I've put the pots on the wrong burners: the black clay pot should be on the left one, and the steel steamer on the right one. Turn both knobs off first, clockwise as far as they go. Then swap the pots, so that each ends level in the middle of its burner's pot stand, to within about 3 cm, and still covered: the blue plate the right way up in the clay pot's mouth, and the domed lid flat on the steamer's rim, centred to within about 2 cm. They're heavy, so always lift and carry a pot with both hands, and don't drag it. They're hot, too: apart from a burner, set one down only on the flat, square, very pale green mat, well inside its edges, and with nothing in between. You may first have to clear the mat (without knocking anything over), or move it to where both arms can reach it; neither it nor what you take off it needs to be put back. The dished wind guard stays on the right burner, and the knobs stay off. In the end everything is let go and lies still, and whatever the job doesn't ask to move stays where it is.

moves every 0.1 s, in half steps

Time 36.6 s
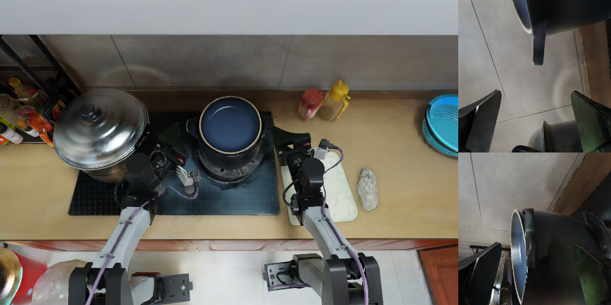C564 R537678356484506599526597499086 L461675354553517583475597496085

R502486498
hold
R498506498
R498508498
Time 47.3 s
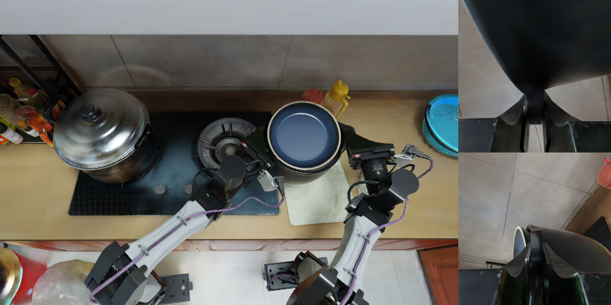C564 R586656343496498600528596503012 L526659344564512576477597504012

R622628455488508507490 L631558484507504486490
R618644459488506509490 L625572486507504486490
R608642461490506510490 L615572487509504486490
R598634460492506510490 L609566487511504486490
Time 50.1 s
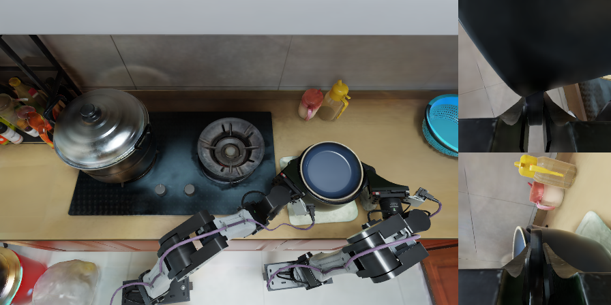C564 R615696332504503600525597496012 L555698338567518572473596501012

R494520498493500516490 L494532498494502510490
R500522500498500510540 L496526498496502504540
R504522500500500504540 L500518496500502498540
R506524500498500502540 L500522496498502498540
R504528500496498504511 L500544494488502503510
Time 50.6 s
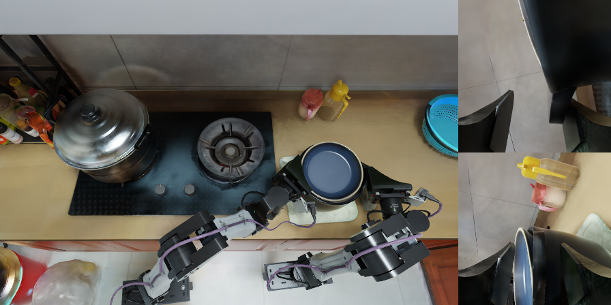C564 R615696332504500600526597499057 L555692339568509573477597509056

R501526482494498504506 L483556483484502509505
R500526464494498506500 L467558471481502511500
R499526442494500506500 L442550453481502511500
R491526432494498508500 L427526439482504507500
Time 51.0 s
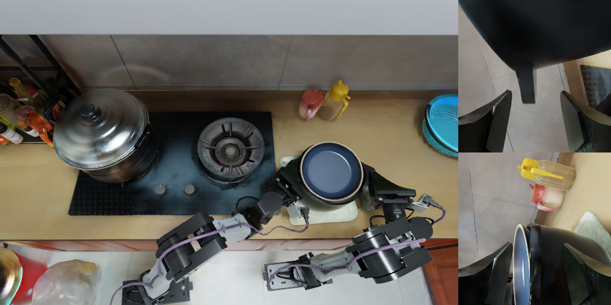C564 R617697326506501600525597498060 L549698335566514574473596507059

R484520421494496506500 L407484438484504497500
R480512417496494502500 L394464443482502491500
R473480429480496499500 L381454469477498485500
R468454445464496498500 L374458494471496481500
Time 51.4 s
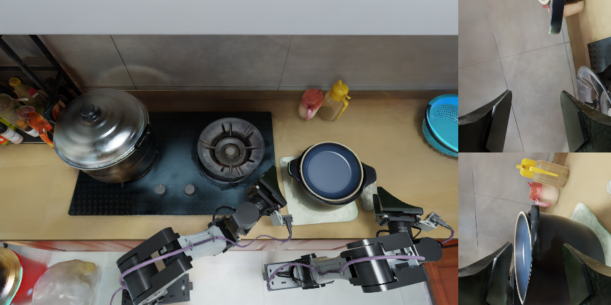C564 R618694314509502600528596495060 L531684328565506576480598509059

R461422482450498498500 L369468518463496478500
R460410506434502505500 L375490520455500480500
R421406522427504513495 L385506517449506482518
R380392537423504511495 L391516515445510482518
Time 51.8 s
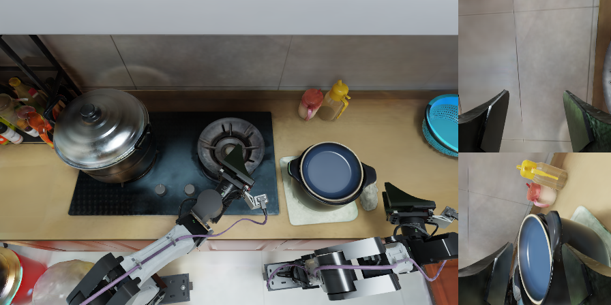C564 R619683315510511599534593486057 L506665335557495582498600507071

R324396546428498509500 L395522513443512477512
R276408544434494507500 L399524511441512475500
R244440537444492509500 L405518510443514469500
R241476520455492514500 L407504510446514464500
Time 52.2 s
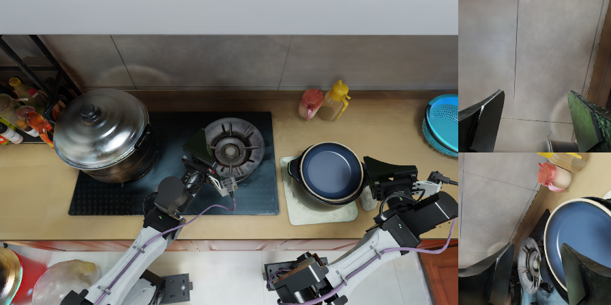C564 R590664326501524597544587478056 L482657341551495586511599499077

R280520504467498519500 L407488510448516458500
R350554503473510523500 L408482508450516454500
R375574514475514523500 L410482506452518450500
R375566518479512517500 L414484504452520448500
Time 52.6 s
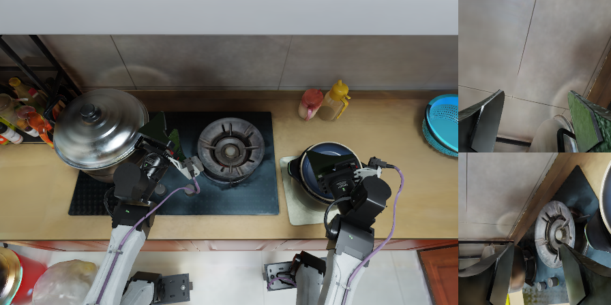C564 R554663328487528595541589479056 L459644346546490588529596496077

R381544521488514507500 L414484502452520444500
R389522523496516500500 L416482506453520440500
R393514525500518496500 L413492514451522438500
R397508527502520494500 L411502518451522436500
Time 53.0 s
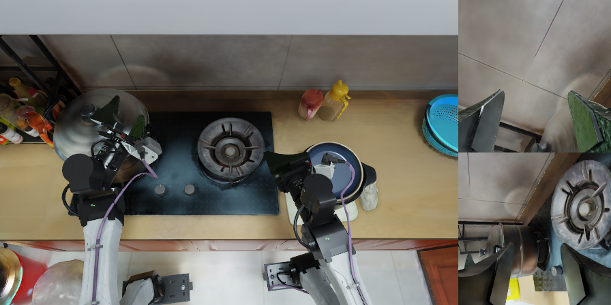C564 R526664329477527593538591483056 L438631348541483590547588495077

R393510529498518492500 L407504520453522434500
R389498527502516490500 L405498520455522432500
R383472519506514490500 L399494523459520432500
R377460513506510492500 L393494525461518432500
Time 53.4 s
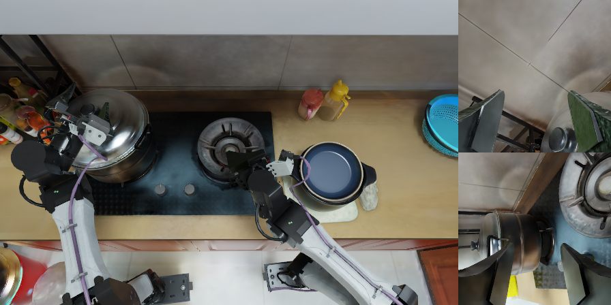C564 R501667330475531592541589481056 L415623352537480591564576491077

R376454504504506492500 L387510529459518432500
R374464498501504488500 L382524535455516432500
R370476490495502484500 L382554541451514434500
R369488484491498478500 L382580545447512438500
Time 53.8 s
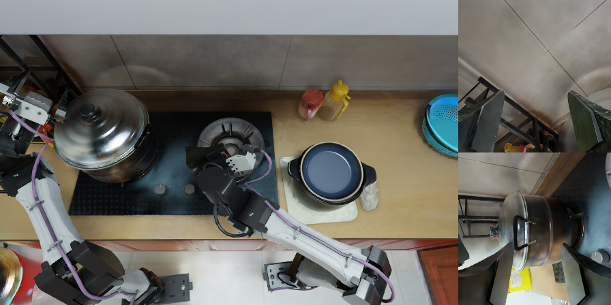C564 R474656329469528591537592485056 L392618359533479592575565488077

R370504488487496471500 L388614549441512437500
R372518492487496467500 L388638551437510435500
R386536507488496465500 L408654546439508435500
R401550516488496463500 L426658539441508435500
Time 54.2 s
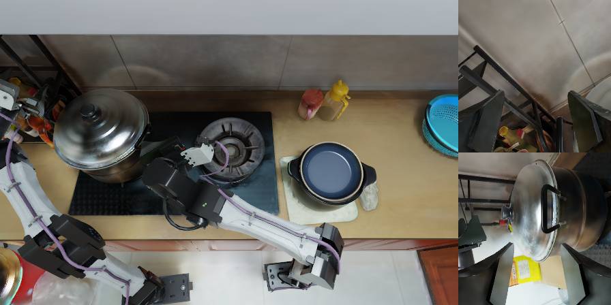C564 R448651329464530588538591484056 L372628367528487595583554483077

R441560527490498463500 L459642526447510442500
R467564531492498466500 L477622517454510446500
R495562518492498466500 L498596504460510454500
R506552508493498470500 L508576496466510458500
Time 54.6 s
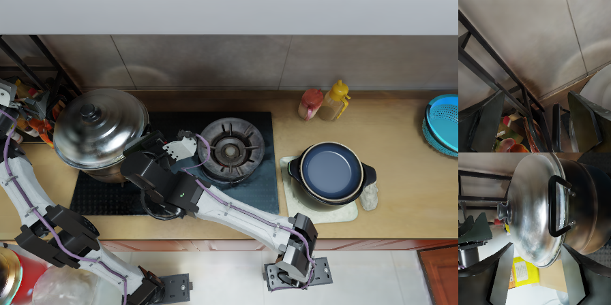C564 R440653333464533587540590482056 L366638371527494596587544478077

R512548503495498470500 L510562492470510463500
R512546501495498470500 L512560493472510463500
R512546501495498472500 L512560493472510463500
R512546501495498472500 L510560492472510465500
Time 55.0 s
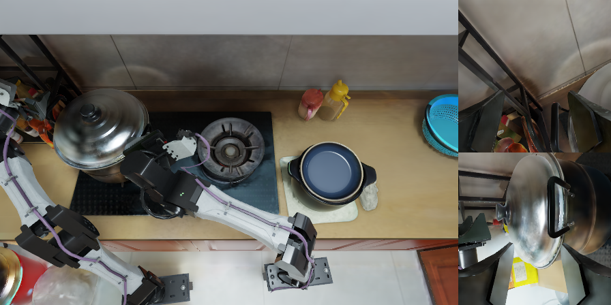C564 R440654333465534587542589482056 L366638371528494596588542477077

R512544501495498472500 L510558492474510465500
R512538501495498476500 L508556492475506469500
R510528498497500482500 L508548494479504473500
R510516496498500490500 L506538496483502479500
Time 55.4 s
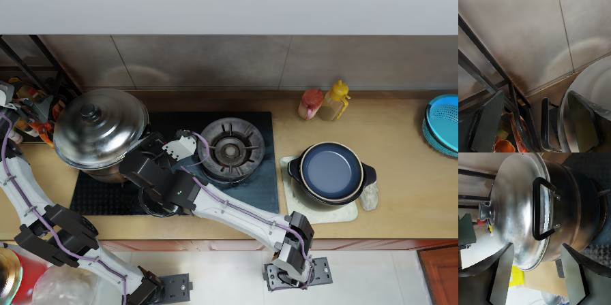C564 R441659333468539586551584481056 L367642371531498595590533472077

R506506498 L504532498487502483500
L502526498488500489500
L500518500492500494500
L500510500
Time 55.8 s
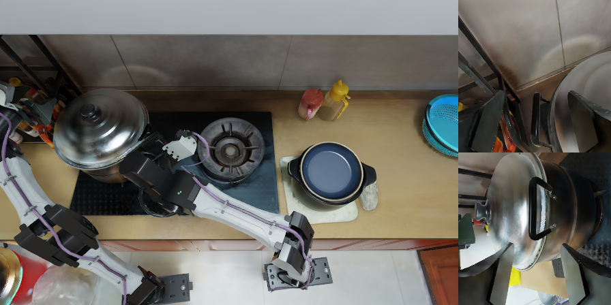C564 R441659333468540586552583481056 L368646370531501595592525470077

hold
hold
L498494500
L498494500
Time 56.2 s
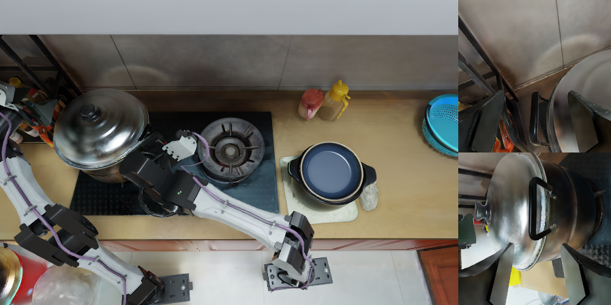C564 R441659333468540586552583481056 L368646370531502595592524469077

L498494500
L498494500
L500494500
L500494500
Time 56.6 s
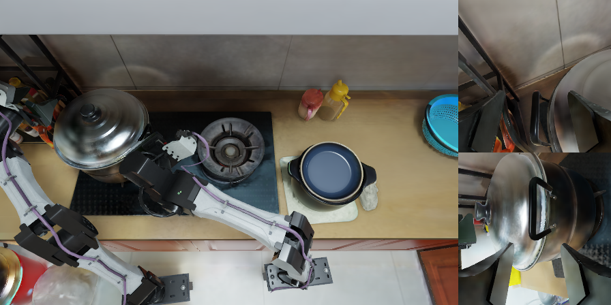C564 R441659333468540586552583481056 L368646370531502595592525469077

L500494500
L500494500
L500494500
R500494500 L500494500
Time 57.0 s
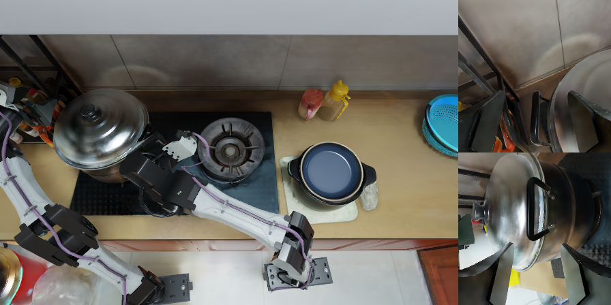C564 R442660333468540586553583481056 L368646370531502595592525470077

R500494500 L500496500
R500494500
R500494500
R491498516 L498500502500500500464
R485500531 L498504502500500500464
R478506549 L494516506498500498478
